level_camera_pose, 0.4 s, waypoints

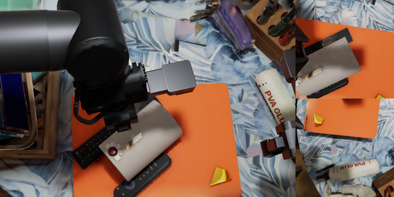R 245 770 113, 0 100 0, 98 0 18, 62. L -50 807 177, 1 100 -1, 25 -1 -97, 26. Camera 998, 0 97 25, 100 0 0
R561692278500600500598500518062 L487702294501600499525499403026

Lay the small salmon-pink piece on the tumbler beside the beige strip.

L497697291500600500526500403016
